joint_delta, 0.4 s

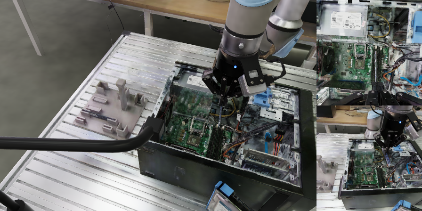R joints 73 -95 108 -105 -89 -21, 472 0 248, -1 0 -100, -10 99 0, 3. Camera 929 -8 721, -61 -23 -76, -35 94 0

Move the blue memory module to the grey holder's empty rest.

R356545440519504065497
